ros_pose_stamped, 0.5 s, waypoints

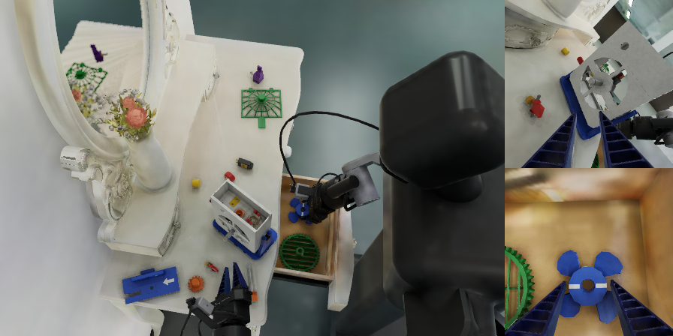R 192 -231 -122, 51 -2 -86, -1 -100 1, 61. L 377 52 91, 23 -96 -14, -64 -26 73, 31. Camera 280 334 1124, 7 -49 -87, -99 -14 0
right_pose: {position: {x: 0.1920, y: -0.2311, z: -0.1215}, orientation: {x: 0.964, y: -0.005, z: 0.266, w: 0.008}}
right_gripper: {position: 0.0610}
left_pose: {position: {x: 0.3768, y: 0.0522, z: 0.0907}, orientation: {x: 0.732, y: -0.191, z: 0.310, w: 0.577}}
left_gripper: {position: 0.0314}

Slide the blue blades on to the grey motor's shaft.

right_pose: {position: {x: 0.1941, y: -0.2311, z: -0.1247}, orientation: {x: 0.964, y: -0.005, z: 0.266, w: 0.008}}
right_gripper: {position: 0.0572}
left_pose: {position: {x: 0.3769, y: 0.0522, z: 0.0907}, orientation: {x: 0.731, y: -0.190, z: 0.311, w: 0.577}}
left_gripper: {position: 0.0318}
